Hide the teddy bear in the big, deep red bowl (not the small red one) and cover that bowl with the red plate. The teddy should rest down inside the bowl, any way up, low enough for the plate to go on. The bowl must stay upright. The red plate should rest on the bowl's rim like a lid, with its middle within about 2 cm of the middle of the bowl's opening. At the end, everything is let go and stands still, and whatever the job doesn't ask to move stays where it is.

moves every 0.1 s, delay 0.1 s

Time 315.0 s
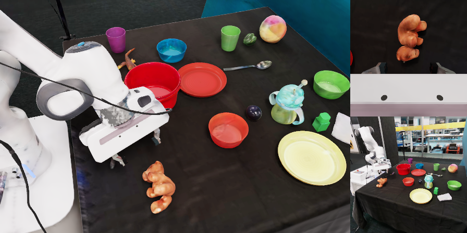C547 R481652355536590475583482553079e369546385

R512522493
R509516494
R506513495499500499500
R506514495
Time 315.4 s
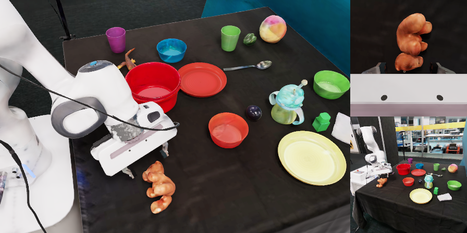C547 R485660353536590474583482553079e384546385

R505512497
R504506498
R503505498
R502506498
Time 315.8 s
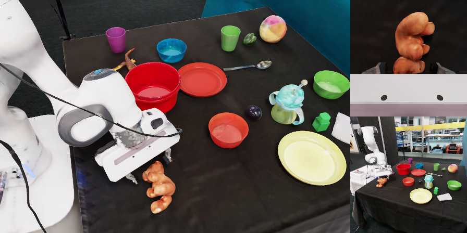C547 R486663352536589474583482553079e389546384

R503509498
R504508498
R504507498
R502505498
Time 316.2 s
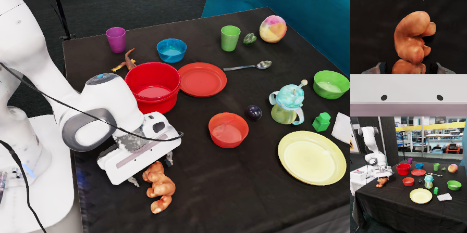C547 R487666351536589474583482553079e393547384

R501503499500500500460
R500501499500500500460
R500501500500500500460
R500501500500500500460
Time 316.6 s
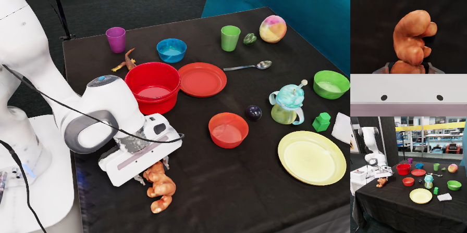C547 R488667351536589474583482553050e395547384

R500501500500500500460
R500500500500500500460
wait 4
R500491501
R500481502
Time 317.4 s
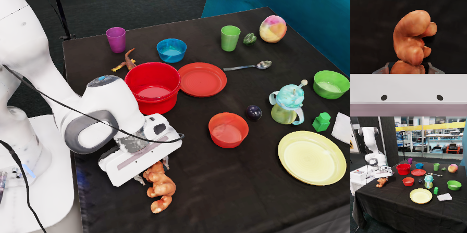C547 R488666351537589474583482553050e391547384

R498467509
R496460516
R496461522
R496465524
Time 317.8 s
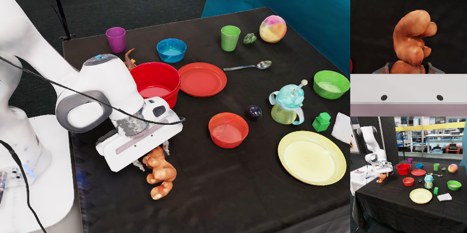C547 R488651356537589473583481553050e378546385

R497476520
R497483514
R498493505
R499499503
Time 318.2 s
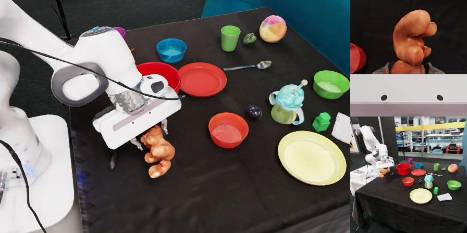C547 R487643362537589473583482553050e368546386

hold
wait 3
R499489508502501502490
R498477516503502503490
R497474527504502504490
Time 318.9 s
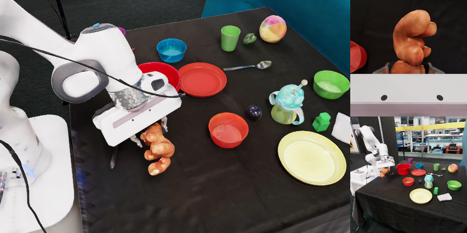C547 R487639365535590475584482551050e366547385

R496483532504503505490
R497492535504503505490
R500493522502502503490
R498495522502502503490
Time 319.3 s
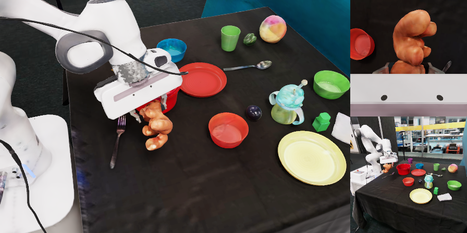C547 R486634378528593479586485548050e361547384

R496500527503502503490
R497499539503502504490
R498499526502502503490
R499499522502502503490
